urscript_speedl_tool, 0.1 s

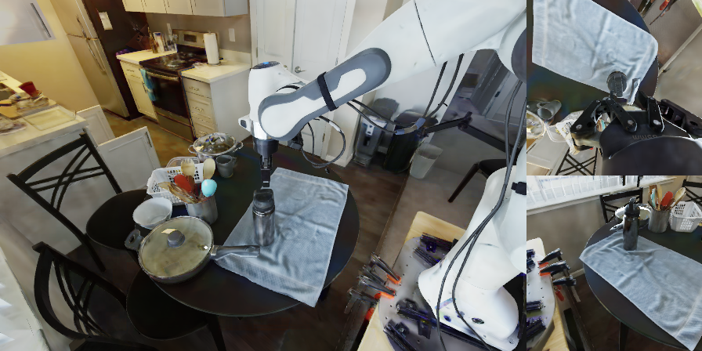R 2 485 574, 1 100 -1, -3 -1 -100, 59. Camera 824, -1 63 77, 100 2 0

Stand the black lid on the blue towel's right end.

speedl(in_tool([-0.002, -0.003, 0.000, 0.00, 0.00, 0.00]), a=5)
rq_move(83)
